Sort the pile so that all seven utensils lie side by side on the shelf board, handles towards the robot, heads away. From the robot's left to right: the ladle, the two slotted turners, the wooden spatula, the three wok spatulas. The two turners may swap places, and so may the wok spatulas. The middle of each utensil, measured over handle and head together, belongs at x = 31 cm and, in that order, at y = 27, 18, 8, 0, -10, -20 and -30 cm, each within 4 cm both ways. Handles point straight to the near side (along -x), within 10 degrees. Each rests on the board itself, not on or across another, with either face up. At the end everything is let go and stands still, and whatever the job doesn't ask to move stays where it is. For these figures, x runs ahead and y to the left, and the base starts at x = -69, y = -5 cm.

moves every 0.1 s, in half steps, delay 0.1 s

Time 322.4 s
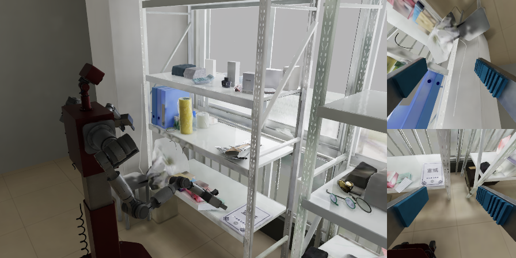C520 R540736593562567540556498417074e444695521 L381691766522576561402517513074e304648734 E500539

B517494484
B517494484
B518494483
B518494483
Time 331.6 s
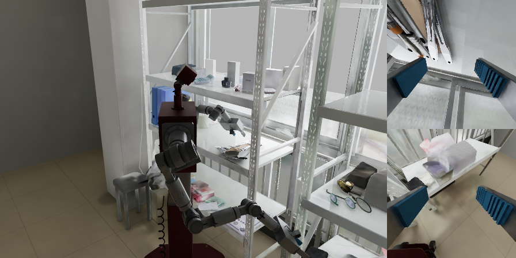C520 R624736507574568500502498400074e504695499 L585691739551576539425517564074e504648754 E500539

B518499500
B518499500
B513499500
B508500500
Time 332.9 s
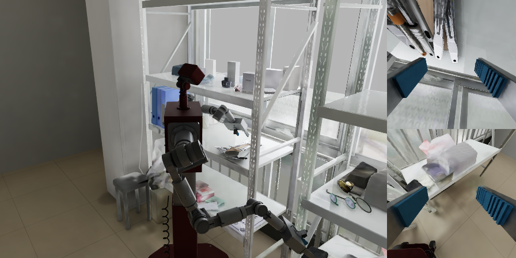C520 R629736507574568500502498400074e510695500 L590691739551576539425517564074e509648754 E538546

E516500
hold
hold
L520502500498502507500
L542502498495504514500
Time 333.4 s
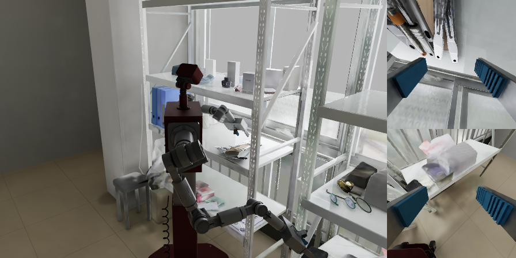C520 R629736507574568500502498400074e510695500 L591691740549578539425515564074e512647753 E550546

L566500494494506522466
L581502493494508528466
L579496491490508526460
L570492496487506525464
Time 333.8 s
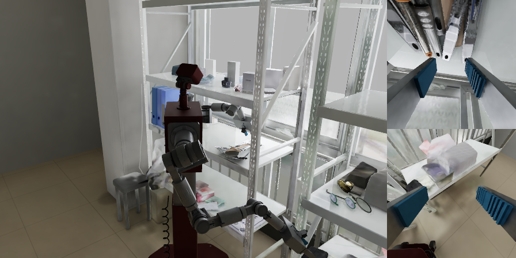C520 R629736507574568500502498400074e510695500 L604692739538586533426506567036e525644747 E550546

L553512494489506521474
L541532488491504517487
L522544493495502509500
L508542497
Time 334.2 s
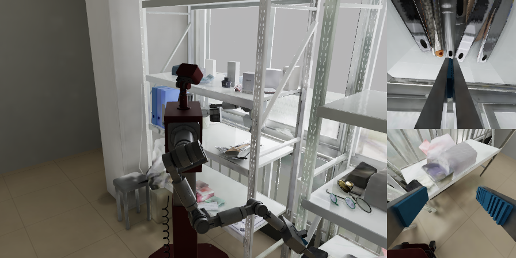C520 R629736507574568500501498400074e510695500 L615695738526593526429501570000e537640739 E550546

L499536498
L498528501
L513516484
L525508467
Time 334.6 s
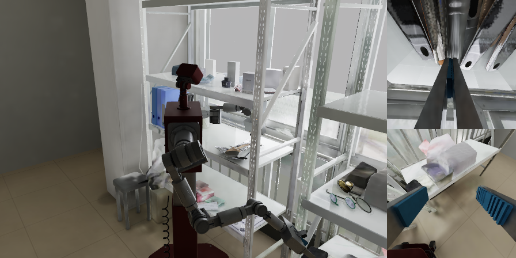C520 R629736507574568500501498400074e509695500 L616702737526593525429501570000e538643737 E550546

L530502461
L529500459
L516486478
L502472499
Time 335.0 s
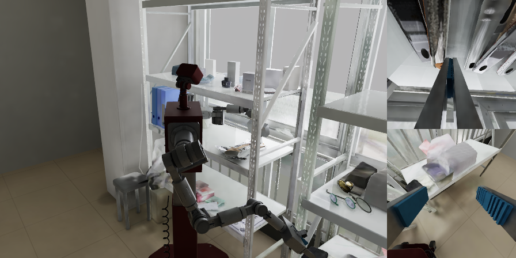C520 R629736507574568500502498400074e510695500 L621702730526593525429500570000e542642732 E550546

L481460495500498500514
L466454483502498499510
L433462463503496498513
L404472449503494498508
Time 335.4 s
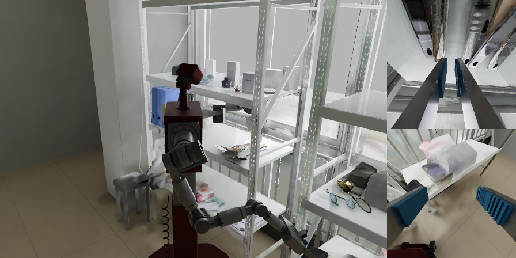C520 R629736507574568500501498400074e510695500 L616694726526593526428501569015e542640734 E550546

L400486447503494498500
L406494449505494496500
L437500465
L465502482
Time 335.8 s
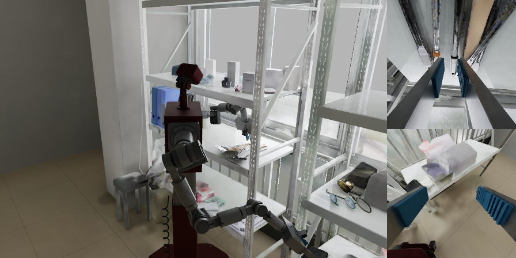C520 R629736507574568500501498400074e510695500 L597691715527592530425501566020e538644737 E550546

L485500494
L496500498
hold
hold
